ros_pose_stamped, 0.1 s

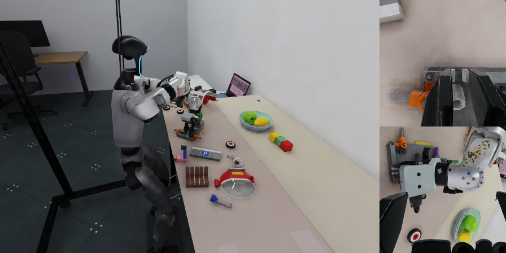R 224 -72 247, 21 64 -74, 48 59 65, 81. L 247 -44 32, -33 -38 -86, -77 64 1, 16. Camera 69 -845 587, 20 83 -53, 97 -23 0
right_pose: {position: {x: 0.2241, y: -0.0723, z: 0.2471}, orientation: {x: 0.271, y: 0.892, z: 0.362, w: 0.006}}
right_gripper: {position: 0.0809}
left_pose: {position: {x: 0.2473, y: -0.0440, z: 0.0315}, orientation: {x: 0.412, y: -0.873, z: 0.108, w: 0.237}}
left_gripper: {position: 0.0156}

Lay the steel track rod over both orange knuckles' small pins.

right_pose: {position: {x: 0.2241, y: -0.0725, z: 0.2471}, orientation: {x: 0.271, y: 0.892, z: 0.362, w: 0.006}}
right_gripper: {position: 0.0815}
left_pose: {position: {x: 0.2475, y: -0.0443, z: 0.0314}, orientation: {x: 0.410, y: -0.874, z: 0.109, w: 0.237}}
left_gripper: {position: 0.0000}
